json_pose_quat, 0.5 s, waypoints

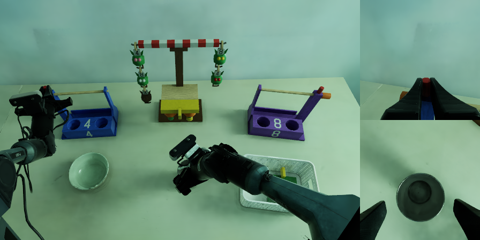R 283 -40 101, 28 24 -93, 67 -74 1, 99. L 531 434 189, 97 25 -3, 25 -97 0, 13. Camera 16 -12 766, 56 1 -83, 0 -100 -2
{"right": {"position": [0.283, -0.040, 0.101], "rotation": [0.064, -0.917, -0.352, -0.176], "gripper": 0.099}, "left": {"position": [0.531, 0.434, 0.189], "rotation": [0.086, -0.713, -0.089, -0.690], "gripper": 0.013}}

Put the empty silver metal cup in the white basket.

{"right": {"position": [0.294, -0.030, 0.070], "rotation": [0.064, -0.917, -0.351, -0.177]}, "left": {"position": [0.531, 0.434, 0.232], "rotation": [0.088, -0.703, -0.089, -0.700], "gripper": 0.004}}
